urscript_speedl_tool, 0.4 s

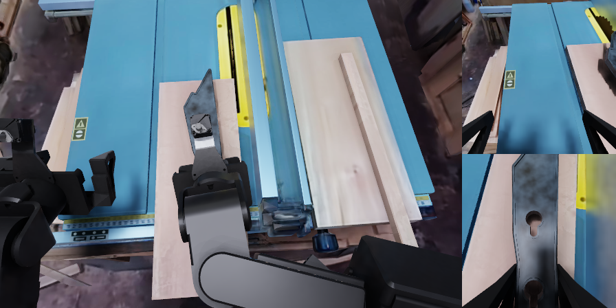R -35 456 164, -9 79 61, 98 -2 17, 42. L -235 406 169, 2 59 81, 100 -1 -1, 100. Camera 513, -1 92 39, 100 1 0

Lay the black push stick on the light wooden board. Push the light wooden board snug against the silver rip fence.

speedl(in_tool([-0.021, -0.001, 0.028, 0.00, 0.00, 0.00]), a=5) # right
rq_move(170) # right
speedl(in_tool([0.003, 0.002, 0.000, 0.00, -0.01, 0.00]), a=5) # left
rq_move(2) # left
